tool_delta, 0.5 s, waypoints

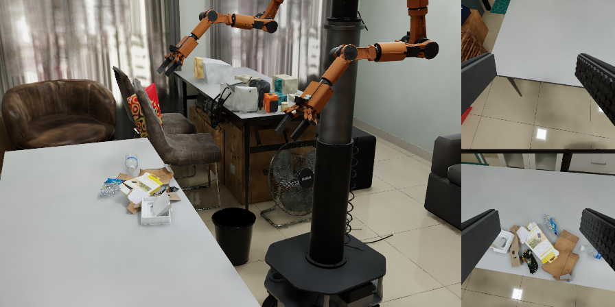R -283 395 2048, -63 68 -38, -49 3 87, 72. L 162 458 1409, -62 70 -36, -48 3 88, 72. Base. Camera 910, 0 34 94, 100 0 0

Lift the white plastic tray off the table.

R500500500500500500500 L500500500 B523491508
